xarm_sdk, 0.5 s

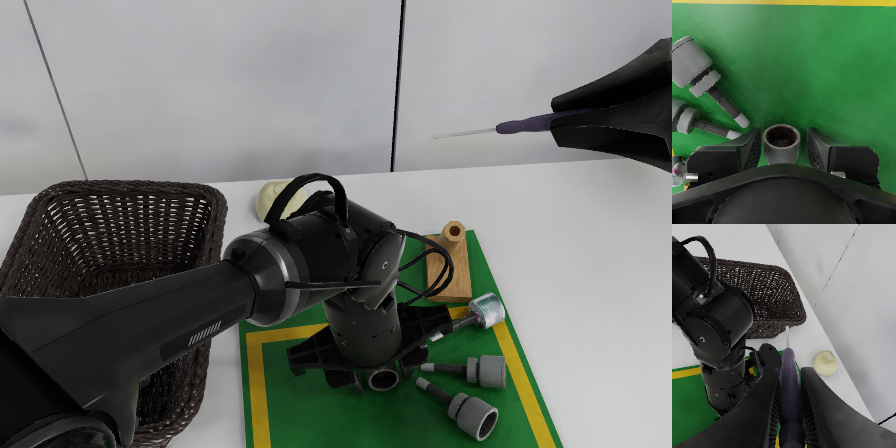R 320 -199 336, 47 77 -44, 88 -36 31, 10. L 358 -100 20, 12 -19 -97, -5 98 -20, 40. Camera 5 -9 583, 70 -10 -71, -14 -99 0
right.set_servo_cartesian([319.6, -199.1, 336.1, 144.4, -57.6, 99.0])
right.set_gripper_position(88)
left.set_servo_cartesian([357.9, -100.1, 20.4, -168.4, 6.4, -175.6])
left.set_gripper_position(341)

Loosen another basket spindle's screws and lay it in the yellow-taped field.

right.set_servo_cartesian([322.2, -195.9, 331.9, 148.5, -57.4, 95.4])
right.set_gripper_position(0)
left.set_servo_cartesian([377.1, -66.6, 87.8, -167.3, 7.7, -176.6])
left.set_gripper_position(339)
